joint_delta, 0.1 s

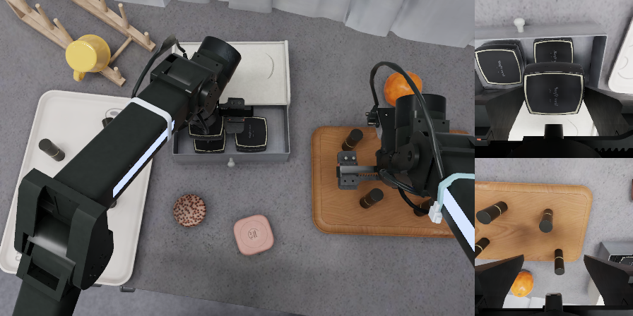R joints -5 104 61 -34 0 -4, 349 -288 153, 19 -1 -98, 2 100 -1, 89. L joints -27 143 122 -56 -5 -26, 465 7 113, 18 -3 -98, 6 100 -2, 67. Camera 159 -41 890, 29 -1 -96, -2 -100 0

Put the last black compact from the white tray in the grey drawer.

R489490493504491487501 L495507506507478470488
